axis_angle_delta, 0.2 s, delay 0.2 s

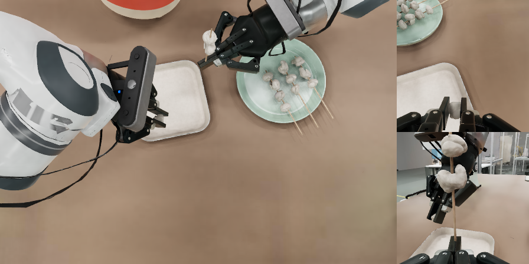R 274 -53 95, -47 86 -21, 88 48 0, 2. L 173 32 78, -11 -58 -81, -99 16 2, 17. Camera 1 -1 858, 19 -5 -98, 0 -100 5

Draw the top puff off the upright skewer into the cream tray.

right gripper: 0.0
left position: -0.2 -0.2 -4.2; rotation: 0.66 -0.65 -0.37 2.7; gripper: 3.1
